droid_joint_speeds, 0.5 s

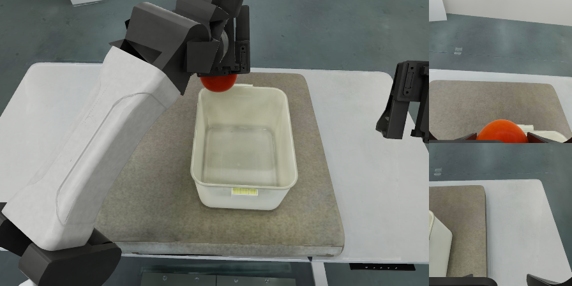R joints -1 85 111 -69 1 -1, 336 -258 270, 73 -3 -68, -1 -100 2, 73. L joints -30 115 139 -59 -23 -23, 461 48 267, 84 -4 -53, 3 -99 12, 66. Camera 52 22 611, 56 4 -83, 8 -100 1

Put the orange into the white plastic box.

[0.00, 0.00, 0.00, 0.00, 0.00, 0.00, 0.01, -0.42, -0.12, -0.30, -0.08, -0.34, -0.41, 0.25]
